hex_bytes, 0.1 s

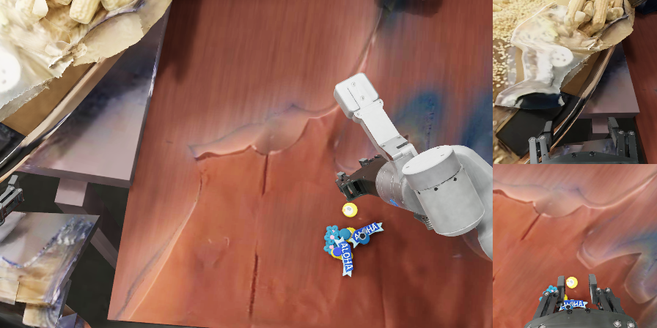R 154 1031 325, -23 90 37, 84 -1 54, 30. L -339 950 284, 8 57 81, 99 1 -10, 70. Camera 1151, 0 95 31, 100 0 0

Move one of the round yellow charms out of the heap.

7B87D68B78286E678E922800800800800800800000
